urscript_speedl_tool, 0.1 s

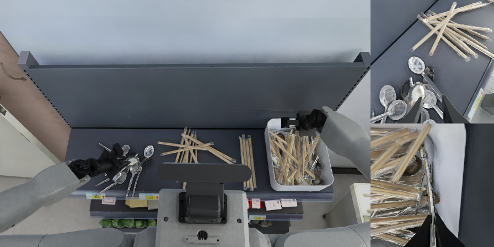R 456 1193 605, -8 94 33, 4 -33 94, 6. L -260 1169 446, 62 66 43, 57 0 -82, 23. Camera 1330, -2 89 46, 100 2 0

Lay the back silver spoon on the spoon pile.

speedl(in_tool([0.001, 0.004, -0.003, 0.00, 0.00, 0.00]), a=5) # right
rq_move(255) # right
speedl(in_tool([0.000, 0.000, 0.000, 0.00, 0.00, 0.00]), a=5) # left
rq_move(186) # left
